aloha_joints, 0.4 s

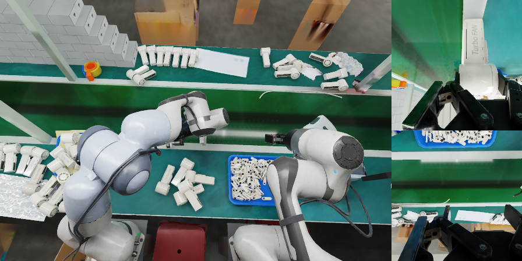R joints -1 -63 -8 -159 -4 127 -7, 355 -340 405, 50 2 -86, -2 100 1, 88. L joints -20 26 -20 -110 44 94 -151, 469 112 136, 2 75 -66, -100 1 -2, 59. Camera 11 -21 1114, 45 0 -89, 3 -100 2
[-0.351, 0.458, -0.355, -1.927, 0.772, 1.640, -2.644, 0.67, -0.016, -1.099, -0.146, -2.769, -0.062, 2.208, -0.115, 1.00]

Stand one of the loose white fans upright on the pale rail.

[-0.384, 0.475, -0.317, -1.917, 0.782, 1.651, -2.677, 0.28, -0.016, -1.099, -0.146, -2.769, -0.062, 2.208, -0.115, 1.00]
